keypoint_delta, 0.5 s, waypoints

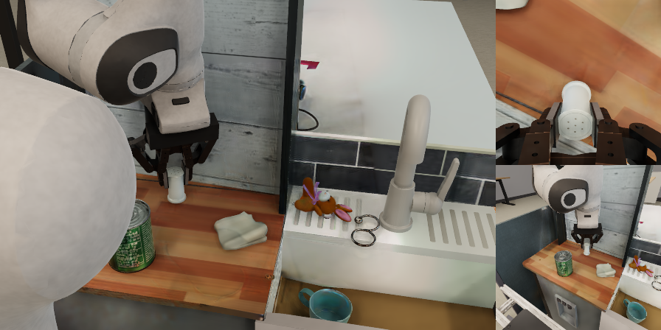R -114 456 684, -7 98 20, -95 0 -32, 24. Camera 639, 0 54 84, 100 0 0

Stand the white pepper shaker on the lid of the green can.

R492440465466501488516501495
